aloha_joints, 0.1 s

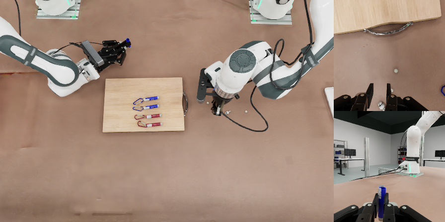R joints -32 59 48 -128 40 116 -150, 260 -149 91, -63 78 1, 78 63 0, 13. L joints 23 43 -56 -113 46 130 40, 526 212 70, -1 -5 -100, -98 17 0, 26. Camera 872 23 1030, -32 0 -95, -1 100 0
[0.395, 0.752, -0.984, -1.967, 0.802, 2.275, 0.699, 0.29, -0.553, 1.024, 0.831, -2.233, 0.703, 2.019, -2.616, 0.14]

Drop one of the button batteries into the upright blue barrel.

[0.509, 0.645, -0.974, -2.103, 0.753, 2.359, 0.510, 0.28, -0.566, 1.043, 0.849, -2.243, 0.675, 2.055, -2.595, 0.00]
